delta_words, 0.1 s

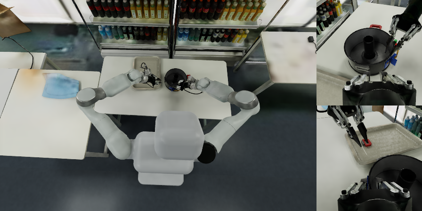R 113 1206 591, -71 64 29, 37 -1 93, 22. L 9 1169 610, 62 74 24, 33 2 -94, 24. Camera 1303, -1 95 32, 100 1 0

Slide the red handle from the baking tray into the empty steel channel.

R left 6 down 14 near 3 tipaway 0 close 2 L left 44 down 7 away 17 tipnear 1 cw 3 tipleft 4 open 1
